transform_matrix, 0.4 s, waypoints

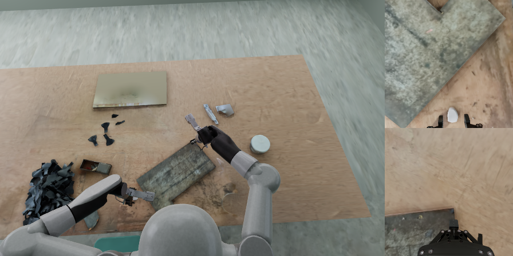R 599 -86 59, 34 16 -92, 44 -90 0, 0. L 290 277 31, -1 -6 -100, -98 22 0, 41. Camera 80 -37 1216, 46 -3 -89, -7 -100 0
right matrix: 0.830 0.439 0.343 0.599 0.408 -0.898 0.163 -0.086 0.380 0.005 -0.925 0.059; gripper: 0.000
left matrix: -0.215 -0.977 -0.014 0.290 -0.974 0.215 -0.065 0.277 0.066 -0.001 -0.998 0.031; gripper: 0.041

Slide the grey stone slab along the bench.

right matrix: 0.805 0.480 0.349 0.612 0.442 -0.877 0.187 -0.060 0.396 0.004 -0.918 0.051
left matrix: -0.225 -0.974 -0.011 0.289 -0.972 0.225 -0.068 0.277 0.069 -0.005 -0.998 0.030; gripper: 0.042
